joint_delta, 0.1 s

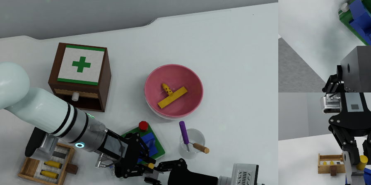R joints -10 119 -96 -53 108 72 -133, 236 -53 94, 42 87 -26, 90 -44 0, 18. L joints -53 -101 131 60 73 66 89, 247 -44 146, -30 -64 -71, 90 -44 1, 12. Camera 96 1 806, 42 -8 -90, -18 -98 0

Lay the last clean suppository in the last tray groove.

R500500500500500500500482 L497498499496499502503494
